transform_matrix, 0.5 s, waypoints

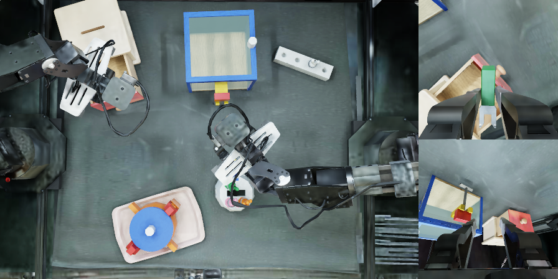R 46 -38 155, 47 45 -76, -68 74 1, 33. L 142 217 162, -7 -18 -98, -90 43 -1, 15. Camera 0 -2 870, 5 0 -100, 1 -100 0
right matrix: -0.563 -0.677 0.474 0.046 -0.510 0.736 0.445 -0.038 -0.650 0.009 -0.760 0.155; gripper: 0.033
left matrix: -0.427 -0.901 -0.071 0.142 -0.883 0.433 -0.182 0.217 0.195 -0.015 -0.981 0.162; gripper: 0.015

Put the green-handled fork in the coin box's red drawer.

right matrix: -0.563 -0.677 0.474 0.047 -0.510 0.736 0.445 -0.038 -0.650 0.009 -0.760 0.155; gripper: 0.034
left matrix: -0.358 -0.931 -0.068 0.171 -0.913 0.364 -0.182 0.223 0.194 -0.003 -0.981 0.141; gripper: 0.000
